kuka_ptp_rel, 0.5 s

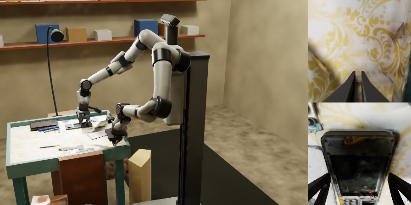R joints -32 45 -41 -75 -115 -56 -7, 496 -317 15, 17 3 -98, -13 99 0, 77. L joints -23 41 -70 -117 12 51 -14, 337 -8 17, 10 -41 -91, -97 -23 0, 8. Torso joints 652. Base. Camera 509 1543 812, -23 -91 -34, -97 24 0

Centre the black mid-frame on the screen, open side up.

R: PTP_REL {A1 0.00, A2 0.12, A3 0.00, A4 -0.17, A5 0.47, A6 0.36, A7 -0.18}
R: GRIP(54.8)
L: GRIP(40.4)
